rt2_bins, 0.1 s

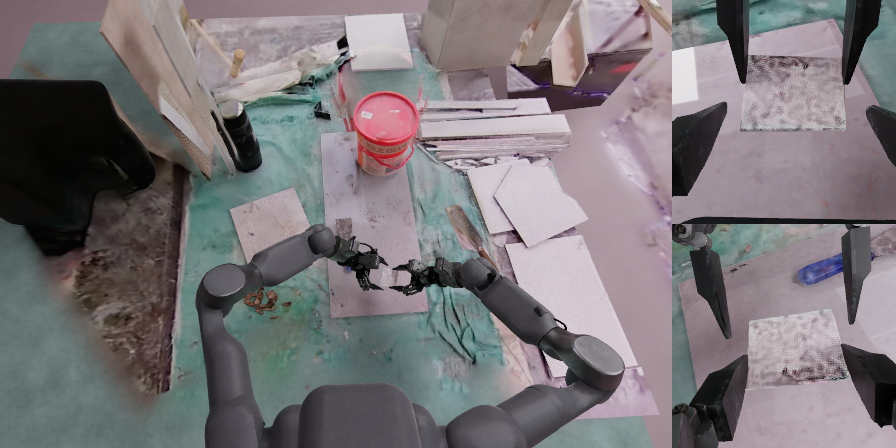R 479 -156 100, 18 72 -67, 97 -25 0, 64. L 484 -128 97, -18 -72 -67, -97 25 -1, 88. Camera 75 16 1383, 43 1 -90, -1 -100 -2

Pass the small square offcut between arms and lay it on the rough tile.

0 128 128 128 128 128 128 189 128 128 128 128 128 128 36
